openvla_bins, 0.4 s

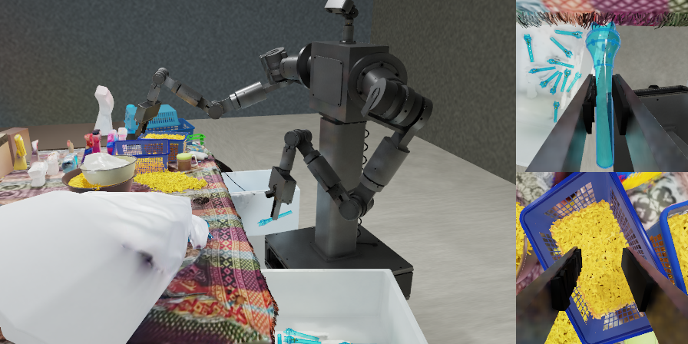R -594 -203 2305, -39 82 42, 28 -33 90, 37. L 61 161 1692, -20 94 28, -24 -32 92, 14. Camera 815, 0 -94 -34

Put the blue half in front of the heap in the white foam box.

128 128 128 128 128 128 97 143 187 124 127 128 124 0
